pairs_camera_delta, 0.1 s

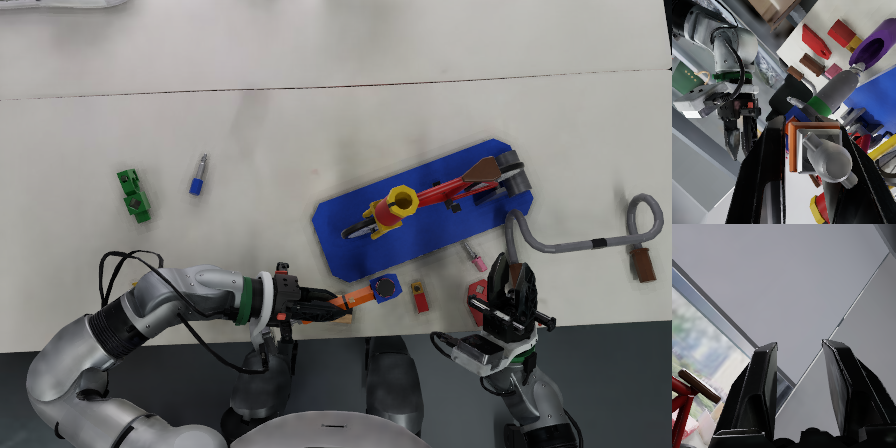R 201 49 639, -14 -82 -56, 63 36 -69, 23. L 1 108 733, 93 14 35, -21 -57 79, 13. Camera 862, -1 -15 -99

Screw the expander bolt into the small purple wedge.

R: position x=+0 y=+0 z=+0 rotation rx=+0.1 ry=+0.0 rz=+0.0 grip=+1 | L: position x=+1 y=+3 z=+5 rotation rx=-0.6 ry=+0.1 rz=+0.2 grip=-13
